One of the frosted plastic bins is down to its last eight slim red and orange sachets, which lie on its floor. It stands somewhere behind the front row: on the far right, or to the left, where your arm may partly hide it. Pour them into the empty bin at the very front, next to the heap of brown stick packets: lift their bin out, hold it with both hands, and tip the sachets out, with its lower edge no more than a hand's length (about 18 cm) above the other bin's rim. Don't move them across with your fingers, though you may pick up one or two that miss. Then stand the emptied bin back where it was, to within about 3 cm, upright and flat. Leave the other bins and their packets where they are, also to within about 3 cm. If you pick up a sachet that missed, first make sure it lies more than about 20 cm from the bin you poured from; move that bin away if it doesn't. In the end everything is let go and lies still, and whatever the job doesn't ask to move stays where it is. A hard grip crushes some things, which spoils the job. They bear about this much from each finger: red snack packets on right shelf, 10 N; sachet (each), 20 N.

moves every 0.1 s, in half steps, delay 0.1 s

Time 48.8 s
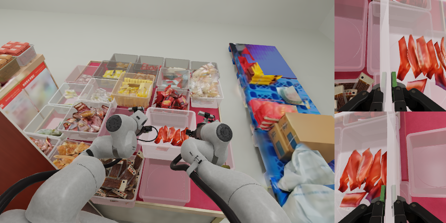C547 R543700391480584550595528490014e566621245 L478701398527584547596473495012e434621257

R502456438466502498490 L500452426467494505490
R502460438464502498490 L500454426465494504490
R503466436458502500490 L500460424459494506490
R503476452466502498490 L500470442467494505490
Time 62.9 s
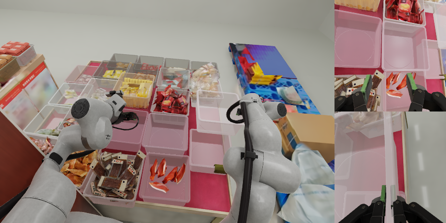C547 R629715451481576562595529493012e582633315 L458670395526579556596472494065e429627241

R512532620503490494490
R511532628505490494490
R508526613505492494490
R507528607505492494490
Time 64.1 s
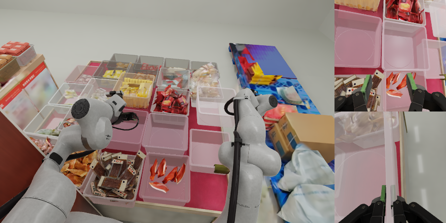C547 R634724474481577562595529493012e587654334 L458671395526579556596472494065e429627241

R490512553503492494490
R490514553503492494490
R489512549503490494490
R489510543503490494490
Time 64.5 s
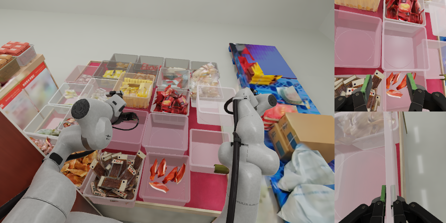C547 R635725477482576562596529493012e588657335 L458671395526579556596472494065e429627241

R490508537503490494490
R488506535503492494490
R487504533502492496490
R485504531502492496490
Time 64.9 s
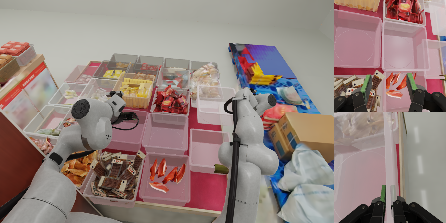C547 R635726478481576562596529493012e588659337 L458671395526578556596472494065e429627241

R487502529503492494490
R493492527503494494490
R496480522505494494490
R498472516504496496490
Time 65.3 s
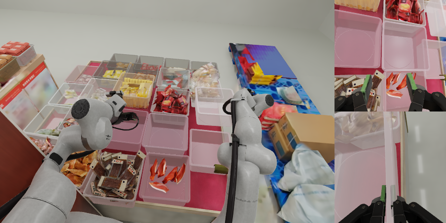C547 R633729481481577561596527496012e589662338 L458671395526578556596472494065e429627241

R499476508
R500486502
R500496498
R498504496
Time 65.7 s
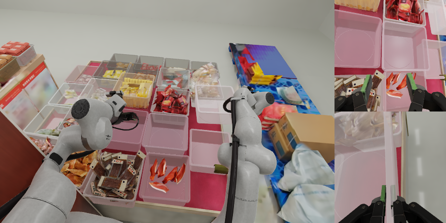C547 R634725483481576562596526498012e589663339 L458671395526578556596472494065e429627241

R498504496
R498504496
R498504496
R498502496
R498502496
R498502496
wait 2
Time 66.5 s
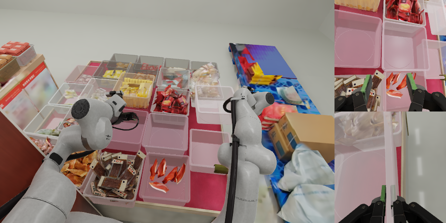C547 R633726482481576562596527497012e589663339 L458671395526578556596472494065e429627241

hold
R498496498
R498496500
R496512498
R492528497
R488556499502502500490
R488578501
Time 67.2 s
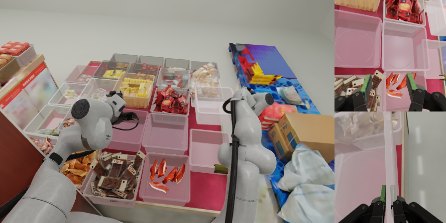C547 R632729481480577561596527497012e589663339 L458671395526578556596472494065e429627241

R490574503506504499490
R491582507506504497490
R491586509506502497490
R491592511504502496490
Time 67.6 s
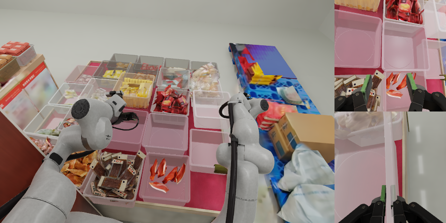C547 R630741481480577561596528496012e588665340 L458671395526578556596472494065e429627241

R497574512
R497576514504502496490
R496578516506502497490
R494584515506502499490
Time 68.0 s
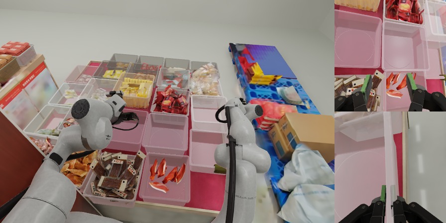C547 R627753481481577561596527496012e587669342 L458671395526578556596472494065e429627241

R500564516506502499490
R502560516506502497490
R506550519506502497490
R506546521506502497490
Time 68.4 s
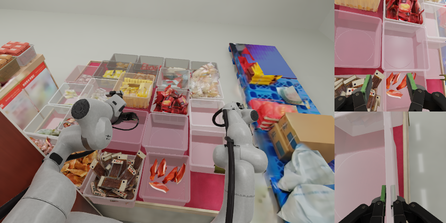C547 R625763480481577561596527495012e587673344 L458671395526578556596472494065e429627241

R506542521506502497490
R508538523508502497490
R510526523508502499490
R510522523508502499490
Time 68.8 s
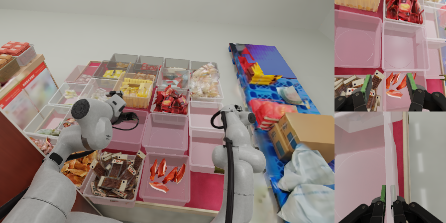C547 R624769480481577560596527495012e587676344 L458671395526578556596472494065e429627241

R512518521508502499490
R512520521508502497490
R512522521508500497490
R510524521506500497490
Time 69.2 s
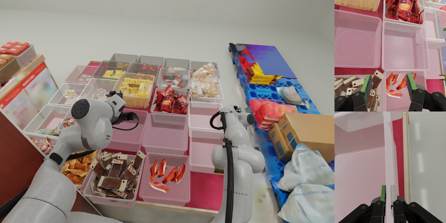C547 R624771480482577561596527494012e587678345 L458671395526578556596472494065e429627241

R510522519506500499490
R510516519506500499490
R510510519508500499490
R508510519506500499490
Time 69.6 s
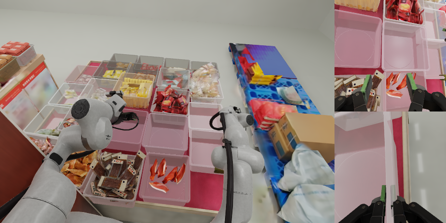C547 R624773481482577561596527495012e587679345 L458671395526578556596472494065e429627241

R508508517506500499490
R508508517506500499490
R508508515506500499490
R507506511
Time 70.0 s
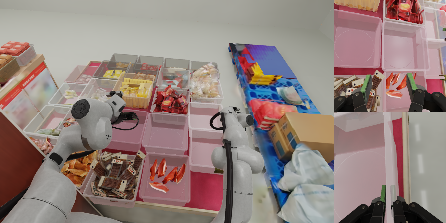C547 R624773482482576562596527495012e588681346 L458671395526578556596472494065e429627241

R507506507
R504506502
R502506498
R502506496
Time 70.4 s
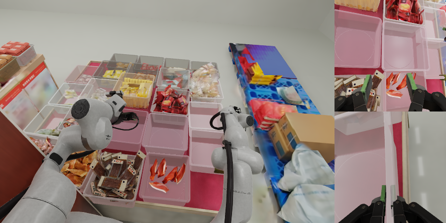C547 R625773483482575564596527496012e588682346 L458671395526578556596472494065e429627241

R500506496
R501506494
R501506494
R501506494
R501506494
R501506494
R501506494
R501506494498500500533
R501506494498500500533
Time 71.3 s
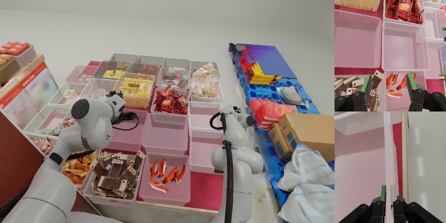C547 R625773484482575564596527496012e588683346 L458671395526578556596472494065e429627241

R501506494498500500533
R500498498500500500523
R498486504500500500514
R498482504502500500505
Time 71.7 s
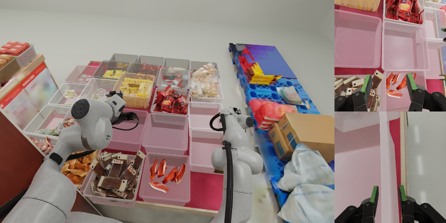C547 R625776482482576563596527495045e588683346 L458671395526578556596472494065e429627241

R496482504
R496484504
R496488502
R496494500
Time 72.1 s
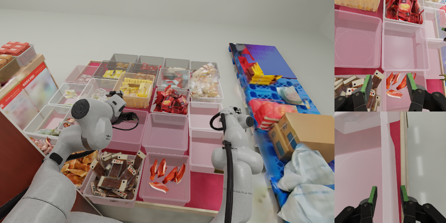C547 R626774483483575564596526495045e588683346 L458671395526578556596472494065e429627241

R496500500
R496502498
R496504498
R498488496498500500520
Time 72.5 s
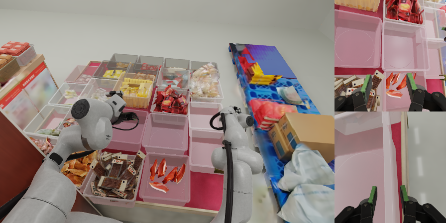C547 R625773483482575564596526495045e588682346 L458671395526578556596472494065e429627241

R502472496498500500520
R506438497498500500518
R511410495498500500509
R511394491
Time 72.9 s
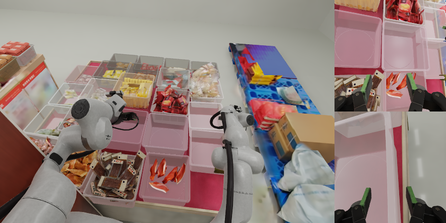C547 R626767485483574565596526496065e588679345 L458671395526578556596472494065e429627241

R510388485494500501500
R508408481492500501500
R506430481492500501500
R504464480490500501500
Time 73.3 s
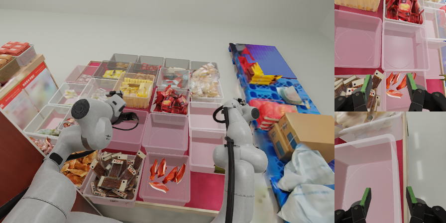C547 R627750485483573566596526496065e587672343 L458671395526578556596472494065e429627241

R502490482490500501500
R502506484490500501500
R501510486492500501500
R501508488492500501500
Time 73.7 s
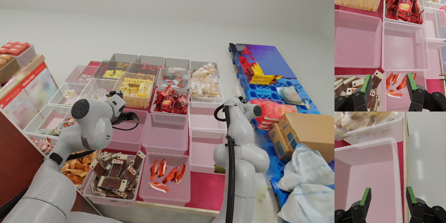C547 R627748484482574565596526496065e587669342 L458671395526578556596472494065e429627241

R501506488492500501500
R503502492494500499500
R501500494
hold
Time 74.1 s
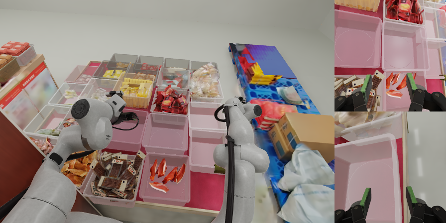C547 R628749483482575563596526495065e587669342 L458671395526578556596472494065e429627241

hold
hold
hold
hold
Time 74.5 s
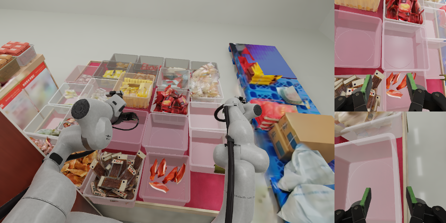C547 R627749483482576563596526495065e586669342 L458671395526578556596472494065e429627241

hold
hold
hold
hold
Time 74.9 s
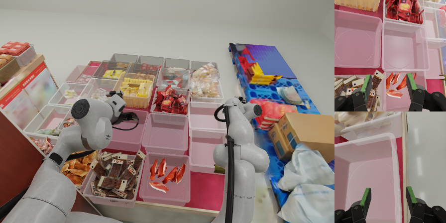C547 R627749483482576563596526495065e586669342 L458671395526578556596472494065e429627241

hold
hold
hold
hold
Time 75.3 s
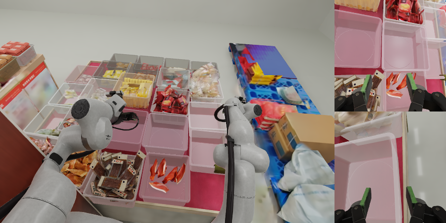C547 R627749483482576563596526495065e586669342 L458671395526578556596472494065e429627241

hold
hold
hold
hold
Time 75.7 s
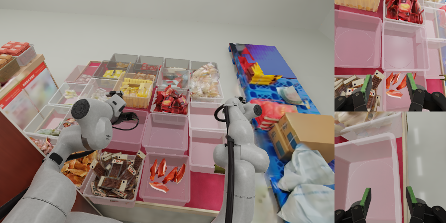C547 R627749483482576563596526495065e586669342 L458671395526578556596472494065e429627241

done
